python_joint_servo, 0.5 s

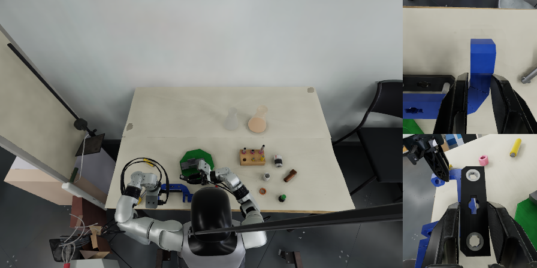R joints -44 -15 23 -2 26 52 53, 262 87 92, 2 96 -29, 93 -12 -34, 24. L joints -49 80 -40 5 18 -81 -70, 212 243 48, 0 4 -100, 5 100 4, 19. Camera -96 17 1053, 53 1 -85, -3 -100 -3
right.servo_j([-0.762, -0.267, 0.398, -0.035, 0.458, 0.899, 0.920])
right.gripper.move(0.024)
left.servo_j([-0.855, 1.392, -0.694, 0.085, 0.314, -1.407, -1.229])
left.gripper.move(0.019)

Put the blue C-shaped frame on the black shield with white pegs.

right.gripper.move(0.000)
left.servo_j([-0.815, 1.383, -0.666, 0.067, 0.352, -1.391, -1.209])
left.gripper.move(0.000)
